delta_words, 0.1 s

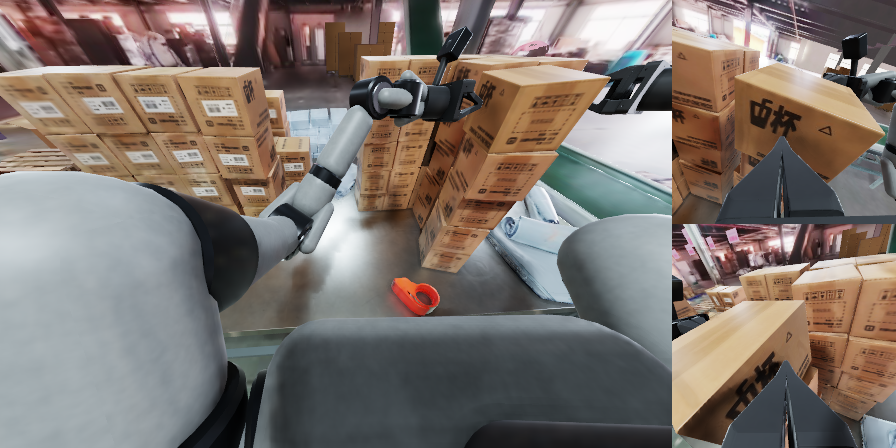R 460 82 440, -46 21 86, 89 14 44, 0. L 302 104 468, 98 7 18, 19 -26 -95, 0. Base. Camera 655, -1 70 71, 100 1 0

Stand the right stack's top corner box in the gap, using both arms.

R left 8 tipaway 0 open 1 L right 7 up 2 near 2 tipaway 0 open 1 B500500500
